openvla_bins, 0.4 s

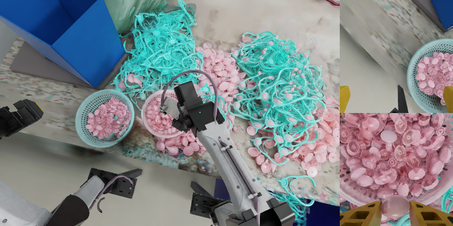R 43 20 629, -17 6 98, 51 -85 14, 25. L -434 22 455, -24 -13 96, 83 -53 14, 94. Camera 752, 0 -28 -96

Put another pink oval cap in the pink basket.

100 128 152 124 131 116 28 128 128 128 128 128 128 255
